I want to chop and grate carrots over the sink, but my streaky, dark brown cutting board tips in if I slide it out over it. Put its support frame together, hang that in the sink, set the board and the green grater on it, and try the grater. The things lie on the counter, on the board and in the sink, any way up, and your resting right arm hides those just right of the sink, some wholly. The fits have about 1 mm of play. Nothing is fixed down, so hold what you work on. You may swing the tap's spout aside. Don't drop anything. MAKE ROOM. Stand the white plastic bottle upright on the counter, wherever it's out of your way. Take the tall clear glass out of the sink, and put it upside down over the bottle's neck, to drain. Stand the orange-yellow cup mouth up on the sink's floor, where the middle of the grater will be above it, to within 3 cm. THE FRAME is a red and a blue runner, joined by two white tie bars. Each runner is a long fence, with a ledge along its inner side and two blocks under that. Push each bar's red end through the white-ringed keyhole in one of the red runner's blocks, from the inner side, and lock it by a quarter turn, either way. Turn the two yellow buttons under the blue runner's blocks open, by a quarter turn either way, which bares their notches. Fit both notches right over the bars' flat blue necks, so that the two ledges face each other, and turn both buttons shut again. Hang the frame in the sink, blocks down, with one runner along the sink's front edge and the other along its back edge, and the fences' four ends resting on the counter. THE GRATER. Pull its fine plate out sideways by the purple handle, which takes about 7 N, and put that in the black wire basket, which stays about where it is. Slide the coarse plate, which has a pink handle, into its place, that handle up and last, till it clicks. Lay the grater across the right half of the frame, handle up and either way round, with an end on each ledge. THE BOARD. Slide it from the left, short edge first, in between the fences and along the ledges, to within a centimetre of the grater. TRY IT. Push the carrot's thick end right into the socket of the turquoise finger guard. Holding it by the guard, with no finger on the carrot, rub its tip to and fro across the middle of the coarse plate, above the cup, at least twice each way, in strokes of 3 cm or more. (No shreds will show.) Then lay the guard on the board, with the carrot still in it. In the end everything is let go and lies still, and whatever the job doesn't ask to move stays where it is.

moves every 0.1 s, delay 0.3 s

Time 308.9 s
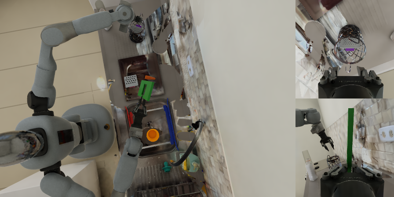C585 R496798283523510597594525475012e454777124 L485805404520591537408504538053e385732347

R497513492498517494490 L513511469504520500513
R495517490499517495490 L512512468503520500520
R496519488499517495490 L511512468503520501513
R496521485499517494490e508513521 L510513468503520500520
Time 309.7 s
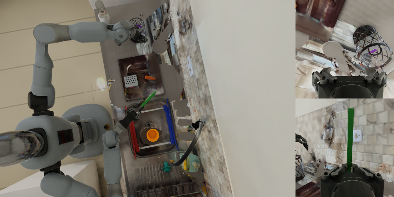C585 R498808272571508570570507429012e457783132 L496812382539586532442497581097e376734351

R499529482500515494490 L496520472500520502500
R501522486500511495490 L495519472500520502500e492499501
R501517491500507497490e488535502 L495517472500520502500e495493498
R502507495500503498490e486532493 L493517474501519502500
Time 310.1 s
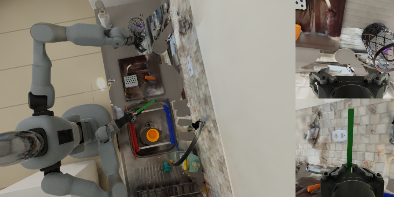C585 R496817263586499552552502414012e458793141 L496819370546586521468494594102e371735352

R503505496 L493517474501519502500
R504500497 L492517473500520502500e501490495
R503498499e490518494 L492516473499520503500e506483491
R502499499e487523492 L491514476501519503500
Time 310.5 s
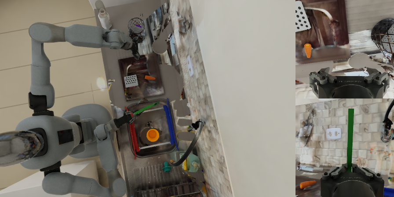C585 R496823261589497545545500411012e455805143 L494826359548587508496492600102e369735352

R503502496 L492514477500519502500
R503500498 L490515475500519503500e511484489
R502498500e488518495 L490514476500519503500e515481487
R501499500e485523493 L489513479501520502500
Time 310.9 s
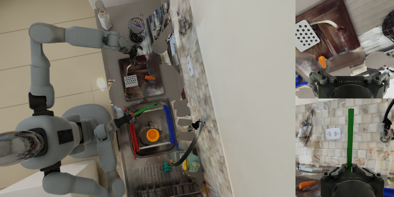C585 R496823260589496545545500411012e452810141 L491832348546588494525493596102e371731351

R500503498 L488514479501519502500
L488514479501519503500
Re488517496 L489512477500520502500
Re485520495 L489511479500519502500
